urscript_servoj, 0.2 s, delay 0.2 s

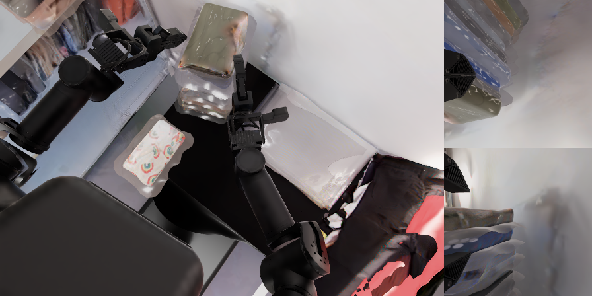R joints -36 -11 76 -67 -131 -16 19, 537 156 298, 72 69 -7, -5 -5 -100, 78. L joints 11 29 8 -108 120 8 37, 504 344 302, 81 -15 -57, 56 -11 82, 0. Camera 194 -49 1044, 14 11 -98, 60 -80 0
servoj([-0.6328, -0.1839, 1.3298, -1.1636, -2.2834, -0.2724, 0.3397]) # right
rq_move(61) # right
servoj([0.1973, 0.5068, 0.1478, -1.8839, 2.0865, 0.1446, 0.6540]) # left
rq_move(255) # left

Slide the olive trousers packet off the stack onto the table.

servoj([-0.6313, -0.1818, 1.3323, -1.1630, -2.2835, -0.2730, 0.3376]) # right
servoj([0.1894, 0.4841, 0.1240, -1.9010, 2.0602, 0.1198, 0.6677]) # left
